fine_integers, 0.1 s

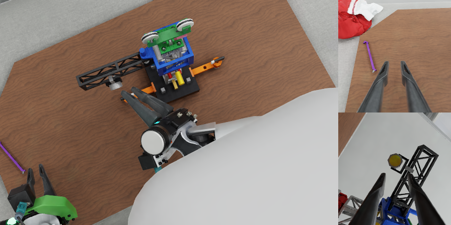R 306 37 153, 91 41 -9, -17 56 81, 30. L 275 249 86, 90 -9 -43, -9 -100 1, 17. Camera 151 45 817, 15 -8 -99, -45 -89 0
30618,3708,15302,4554,17145,10255,3003,27515,24863,8572,26078,-1186,16478,1707

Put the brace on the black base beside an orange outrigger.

30604,3721,15290,4551,17155,10246,3069,27812,25668,7514,26595,-340,16506,1660
